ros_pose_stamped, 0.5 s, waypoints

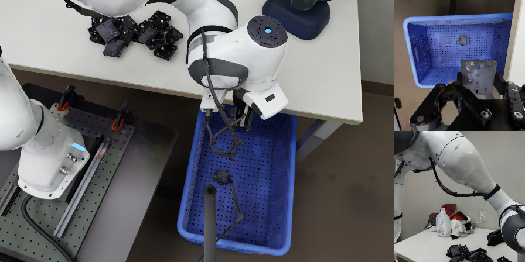R 208 -495 110, 0 -1 -100, 100 9 0, 58. Camera -152 -481 831, 37 12 -92, 30 -95 0
pose: {position: {x: 0.2080, y: -0.4945, z: 0.1102}, orientation: {x: 0.674, y: 0.739, z: -0.002, w: 0.002}}
gripper: {position: 0.0581}

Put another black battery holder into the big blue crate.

pose: {position: {x: 0.2099, y: -0.4979, z: 0.1137}, orientation: {x: 0.659, y: 0.752, z: -0.003, w: 0.002}}
gripper: {position: 0.0179}
